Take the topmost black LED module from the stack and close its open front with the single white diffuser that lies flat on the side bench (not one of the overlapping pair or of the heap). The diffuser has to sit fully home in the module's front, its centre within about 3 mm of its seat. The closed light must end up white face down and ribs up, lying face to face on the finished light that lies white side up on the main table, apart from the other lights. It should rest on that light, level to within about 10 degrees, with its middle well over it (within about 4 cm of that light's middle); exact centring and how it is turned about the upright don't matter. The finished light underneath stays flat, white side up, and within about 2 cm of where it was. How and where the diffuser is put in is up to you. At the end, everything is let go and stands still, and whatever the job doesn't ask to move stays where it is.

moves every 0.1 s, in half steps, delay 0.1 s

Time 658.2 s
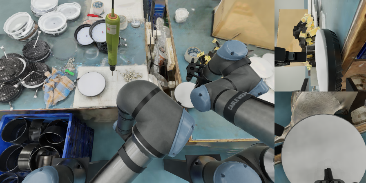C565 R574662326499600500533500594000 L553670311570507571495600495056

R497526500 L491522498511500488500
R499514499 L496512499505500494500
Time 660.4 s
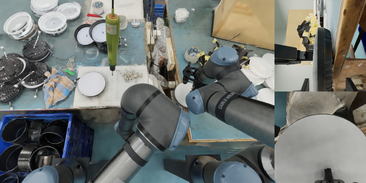C565 R573668326500600500534500594000 L552673310570501571500600500056

R500506500
R500504500
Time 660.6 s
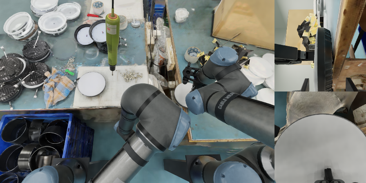C565 R573668326500600500534500594000 L552673310570500571500600500056

hold
hold
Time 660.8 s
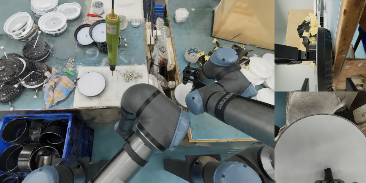C565 R573669326500600500534500594000 L552673310570500571500600500056

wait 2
R500488500
R500476500
R511452499 L509500508
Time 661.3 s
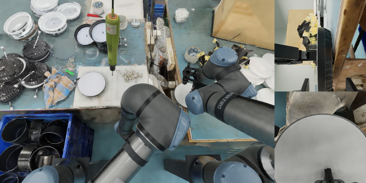C565 R574669326500600499534500594000 L552673310570500571500600500056

R520428502 L518500516
R548398503 L531500528
